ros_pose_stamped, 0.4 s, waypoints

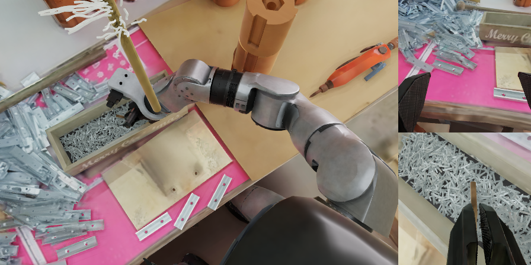R 380 -77 45, 48 37 -79, 26 -92 -28, 5. L 163 150 124, 95 -12 -31, -13 -99 -2, 82. Camera 119 16 756, 17 -21 -96, -79 -62 0
right_pose: {position: {x: 0.3801, y: -0.0771, z: 0.0455}, orientation: {x: -0.942, y: -0.088, z: -0.272, w: 0.173}}
right_gripper: {position: 0.0050}
left_pose: {position: {x: 0.1628, y: 0.1497, z: 0.1245}, orientation: {x: 0.806, y: -0.059, z: 0.588, w: 0.029}}
left_gripper: {position: 0.0822}

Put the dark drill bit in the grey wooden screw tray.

right_pose: {position: {x: 0.3872, y: -0.0809, z: 0.0371}, orientation: {x: -0.940, y: -0.086, z: -0.282, w: 0.172}}
right_gripper: {position: 0.0000}
